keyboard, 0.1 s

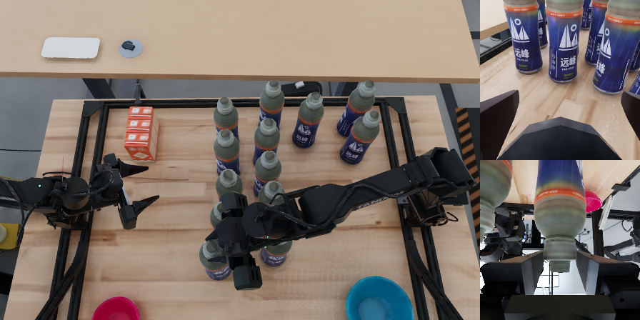R -66 771 161, -81 56 -14, 17 0 -99, 39. L -240 882 348, 87 31 39, 41 1 -91, 80. Camera 1018, -1 91 42, 100 1 0

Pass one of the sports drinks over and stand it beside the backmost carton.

R> a17 r5 w10 e1 x39
